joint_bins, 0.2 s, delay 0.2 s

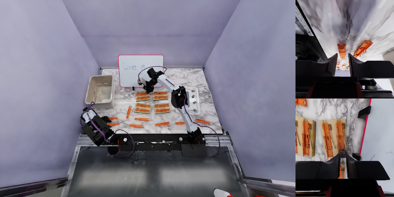R joints 33 146 135 -60 -32 -58, 429 42 44, -7 59 -81, 100 9 -1, 19. L joints 45 72 32 -54 9 -55, 123 355 20, 2 -16 -99, 98 18 -1, 41. Camera -169 40 957, 49 0 -87, -1 -100 0

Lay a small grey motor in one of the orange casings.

128 130 131 126 128 128 0 128 124 136 117 128 128 123
